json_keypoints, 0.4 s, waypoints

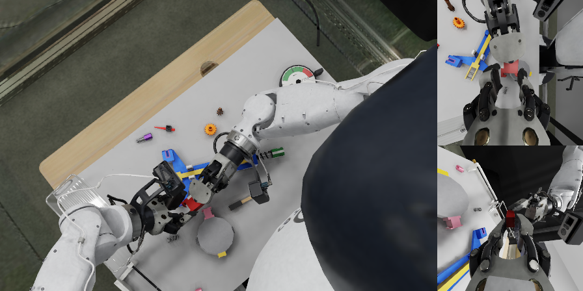R 253 89 157, -25 97 -3, 32 12 94, 16. L 258 123 159, -25 -67 -70, -94 1 33, 35. Camera 189 84 1082, 14 -12 -98, -63 -78 0
{"right": {"points": [283.4, -26.7, 160.9, 247.2, 87.2, 139.9, 258.8, 91.4, 173.9]}, "left": {"points": [288.2, 203.0, 242.6, 232.1, 122.9, 167.9, 283.8, 122.3, 149.7]}}

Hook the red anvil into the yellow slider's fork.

{"right": {"points": [283.7, -25.7, 160.4, 249.9, 89.2, 147.4, 256.4, 91.4, 166.2]}, "left": {"points": [288.3, 203.1, 242.6, 227.1, 123.1, 169.5, 289.2, 122.5, 147.8]}}
